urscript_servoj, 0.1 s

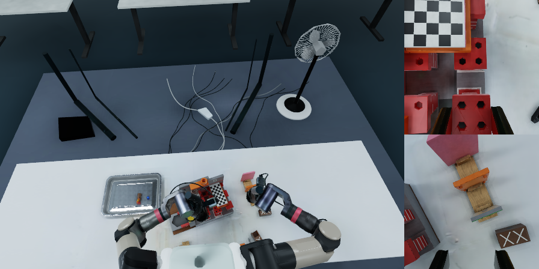R joints -24 -77 18 -125 -53 70 -26, 342 -317 167, 34 0 -94, -23 -97 -8, 46. L joints -55 31 -48 -106 50 75 96, 302 -40 111, 6 -44 -90, -96 -26 7, 40. Camera -96 -14 1426, 57 -3 -82, -8 -100 -2
servoj([-0.4261, -1.3472, 0.3181, -2.1851, -0.9176, 1.2261, -0.4453]) # right
rq_move(12) # right
servoj([-0.9664, 0.5464, -0.8351, -1.8431, 0.8653, 1.3107, 1.6745]) # left
rq_move(45) # left

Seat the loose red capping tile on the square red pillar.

rq_move(10) # right
servoj([-1.0125, 0.5177, -0.8289, -1.7712, 0.9157, 1.3472, 1.6865]) # left
rq_move(255) # left
